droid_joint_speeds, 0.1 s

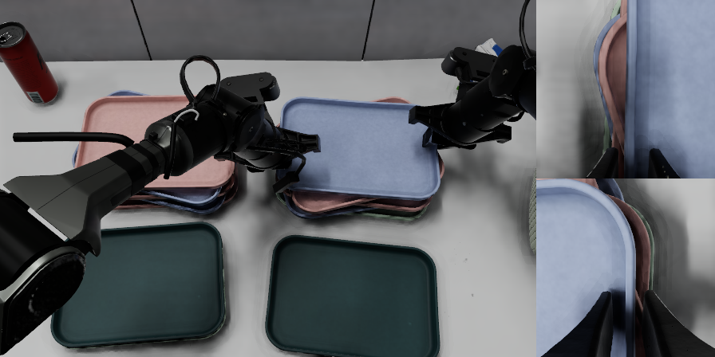R joints -1 118 -87 17 49 -3, 452 -257 76, 27 22 -94, -8 -97 -25, 15. L joints -32 126 -97 -1 42 -35, 421 -23 76, 31 -26 -92, -7 -97 25, 14. Camera 16 -11 724, 50 1 -87, -1 -100 -1

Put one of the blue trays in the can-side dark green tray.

[0.00, -0.01, 0.01, 0.04, -0.01, -0.05, 0.96, -0.02, 0.01, -0.03, 0.08, 0.03, -0.06, 0.98]
